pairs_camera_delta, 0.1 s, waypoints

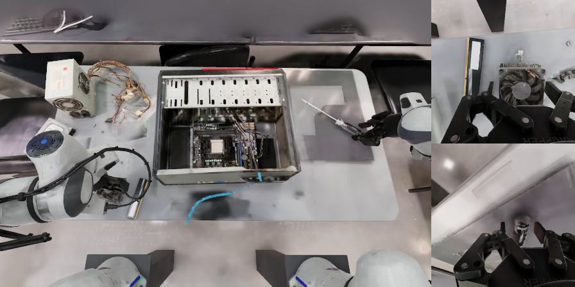R 523 -43 836, -31 10 94, -59 76 -27, 55. L -347 154 754, -2 46 89, -100 -9 2, 88. Camera 797, 1 -33 -94

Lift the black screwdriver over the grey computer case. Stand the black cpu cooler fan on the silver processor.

R: position x=-2 y=+1 z=-1 rotation rx=+0.1 ry=-0.3 rz=-0.3 grip=-1 | L: position x=+0 y=+0 z=+1 rotation rx=-0.3 ry=-0.3 rz=-0.8
